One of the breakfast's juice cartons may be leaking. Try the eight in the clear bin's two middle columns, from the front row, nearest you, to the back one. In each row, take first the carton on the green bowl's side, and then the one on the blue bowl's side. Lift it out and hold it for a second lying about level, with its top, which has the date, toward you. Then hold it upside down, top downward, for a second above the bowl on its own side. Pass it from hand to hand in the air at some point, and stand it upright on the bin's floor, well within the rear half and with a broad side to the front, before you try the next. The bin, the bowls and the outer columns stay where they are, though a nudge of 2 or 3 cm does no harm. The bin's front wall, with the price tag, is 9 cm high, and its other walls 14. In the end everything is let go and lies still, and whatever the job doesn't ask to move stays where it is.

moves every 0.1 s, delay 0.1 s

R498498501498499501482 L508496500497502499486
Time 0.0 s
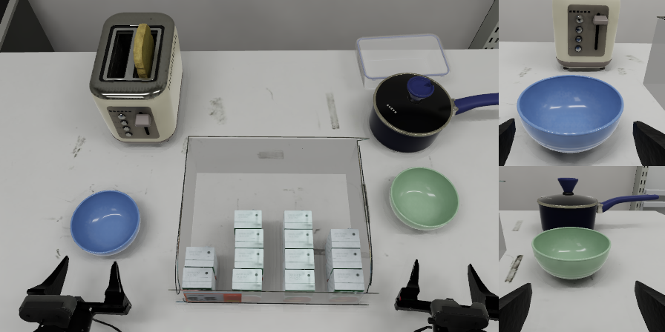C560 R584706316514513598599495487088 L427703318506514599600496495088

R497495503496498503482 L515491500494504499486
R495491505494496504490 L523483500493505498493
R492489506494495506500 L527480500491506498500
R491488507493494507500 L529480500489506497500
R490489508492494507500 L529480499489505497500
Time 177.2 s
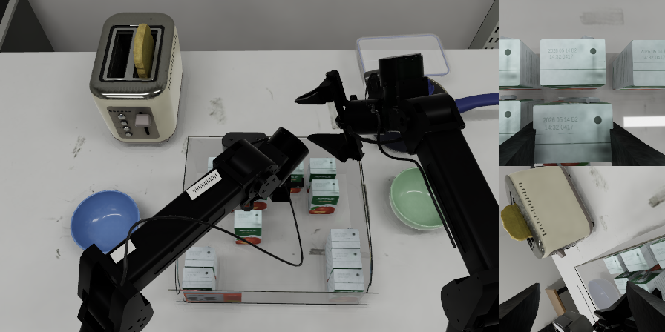C560 R521672371422553534536582455073 L499703354499591542600502499050

R503515493495497494500 L502514501
R502514493495496494500 L502511500
R502515492495496494500 L502508500498501500514
R502515491494496494500 L501505499498501500509
R501515490494497494500 L501499498
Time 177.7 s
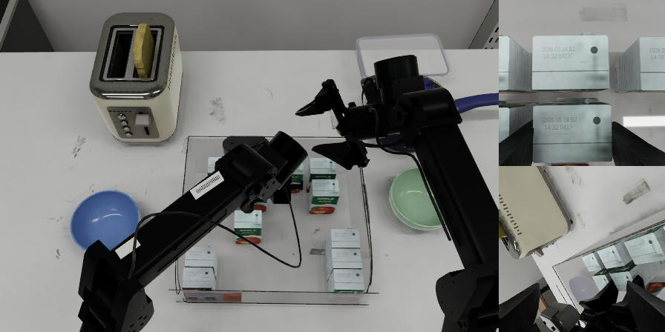C560 R522677368426561527545575452073 L500707355499591542600501499056

R499515489493496494500 L500497497497501501500
R496516487492496494500 L499487496497501501500
R496519485491496494500 L498482494496501502500
R495520484490495495500 L492482494495501500512
R494521483490495495500 L485485494495501498512
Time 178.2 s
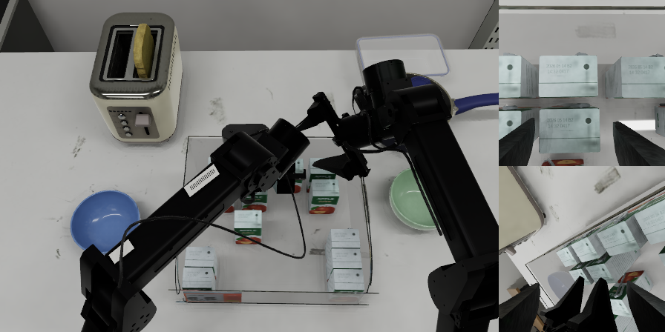C560 R521684363430570516553566446073 L500697356501590543600499499061

R491524477490493494500 L478486495494502495506
R487524471490491494500 L476484496495502492500
R482522470495488491500 L474487496494503491500
R478520472499487488500 L475489497494503490500
R474515476504487485500 L475490498495503488500
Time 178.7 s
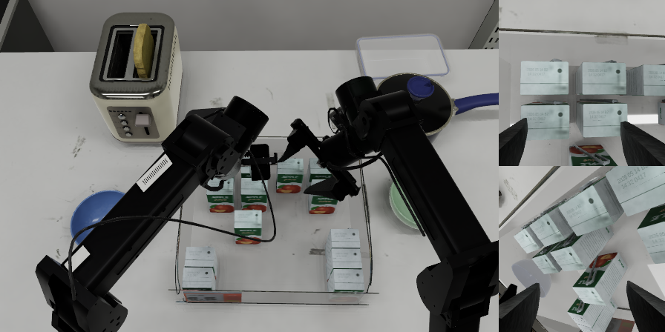C560 R515692352437578499567553448073 L488688356510591540599489500069

R474511478506488483500 L475491498495503487500
R478508482508490482500 L476492498495503487500
R482507485509491482500 L478493498496504487500
R487507489509491481500 L482495497496504486500
R490507490509491481500 L485496497496504485500
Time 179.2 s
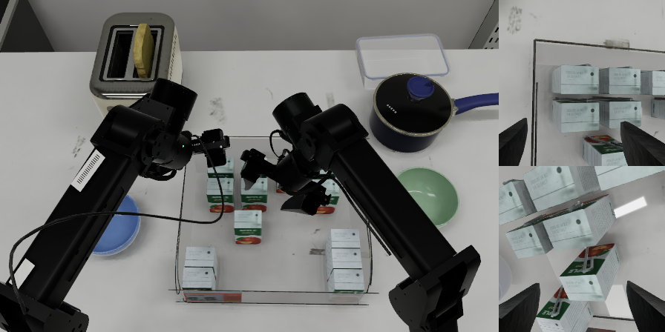C560 R503695343459591502586539469073 L474681357527589537595470502069

R494507491510491481500 L490497497496504485500
R496506492510491481500 L493498497497504485500
R497505494510492482500 L496498496497505485500
R499505495509492482500 L497498497498505485500
R500504496508493484500 L498499497498504485500
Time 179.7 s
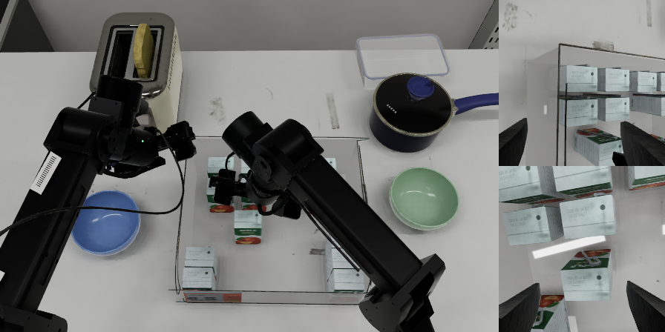C560 R498696340483597515597519488073 L466679357546582534587450502069

R500505495506494485500 L499499497498504486500
R499505495505495487500 L500499497498504487500
R499505494504496489500 L500499497499504487500
R501504496502498493500 L499498497499504488500
R503503498500499496500 L499497497499504490500
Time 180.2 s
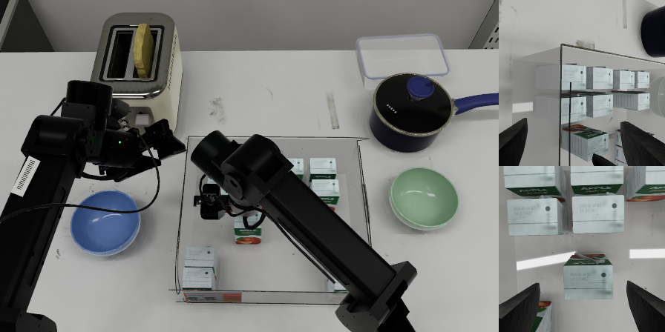C560 R495697338498597525600503498073 L463678357561573532576435502069

R503503500499500497500 L501499497499504493500
R503503500499500497500 L504500496499504496500
R503503500499500497500 L504501497500503497500
R503503499499500497500 L504501497499503497500
R502502500 L504500497499503497500
